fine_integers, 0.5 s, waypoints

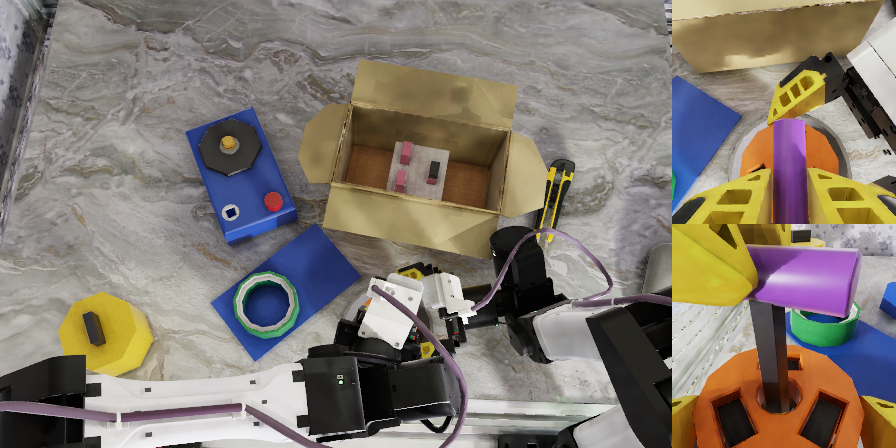R 177 -62 75, -15 97 -20, 99 15 -3, 78. L 163 -46 144, 66 -20 -72, -28 -96 1, 15. Camera -3 -5 935, 35 3 -94, 4 -100 -2
17664,-6193,7536,-12467,-14183,-9836,7809,16305,-4552,14407,27847,-3857,11144,1528

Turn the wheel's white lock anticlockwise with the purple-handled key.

17457,-6000,7936,-12170,-14306,-9927,3731,16305,-4552,16407,27562,-4203,11278,0
